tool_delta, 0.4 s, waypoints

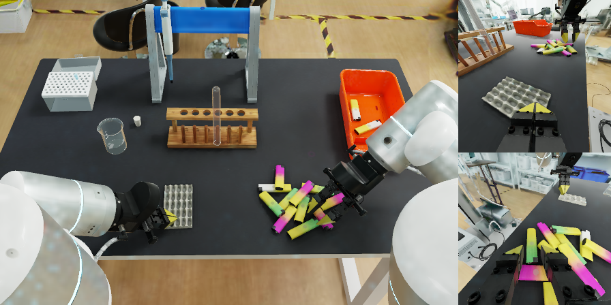R 212 824 484, -64 68 -35, -48 0 88, 31. L -124 839 481, 63 71 32, 44 1 -90, 0. Camera 859, 1 78 63, 100 -1 0

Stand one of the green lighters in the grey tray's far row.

R491500517500500500499 L500500500500500500500
